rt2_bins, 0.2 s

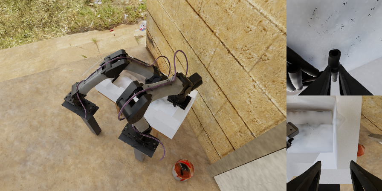R 231 -314 578, 18 -1 -98, -9 -100 -1, 49. L 240 -91 410, -29 14 -95, -71 -69 12, 12. Camera -252 -374 1401, 45 26 -85, 50 -87 0

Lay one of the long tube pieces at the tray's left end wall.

0 128 128 128 128 128 128 112 128 128 128 128 128 128 246
